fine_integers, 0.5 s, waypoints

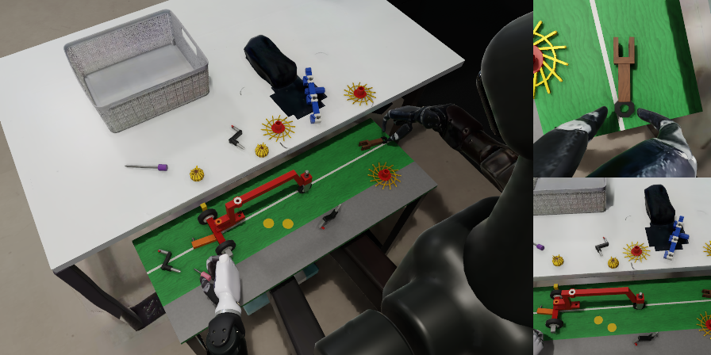R 511 -357 -94, 7 31 -95, 99 -16 2, 31, tips 1 87 168, -1 136 184, -14 93 121, -32 100 124, -51 106 119. L 358 310 -69, 73 43 -53, 51 -86 1, 35, tips -4 95 164, -4 152 169, 12 111 112, 28 109 113, 48 110 110. Camera -14 345 882, 48 -26 -84, -47 -88 0
51107,-35671,-9350,-22232,-18951,-3769,3116,98,8662,16811,-104,13562,18359,-1373,9287,12097,-3225,9998,12404,-5122,10611,11901,35806,30979,-6932,-24490,-6837,-13686,3478,-393,9544,16367,-445,15212,16875,1209,11069,11187,2774,10890,11326,4824,10998,11042

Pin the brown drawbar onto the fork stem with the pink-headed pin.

51534,-35009,-9802,-22173,-18930,-3735,3728,94,8716,16791,-104,13492,18346,-1373,9287,12097,-3226,9998,12406,-5122,10611,11901,36873,32072,-9986,-24356,-6421,-13806,4116,-392,9566,16363,-444,15189,16872,1207,11070,11182,2775,10890,11331,4822,10999,11037
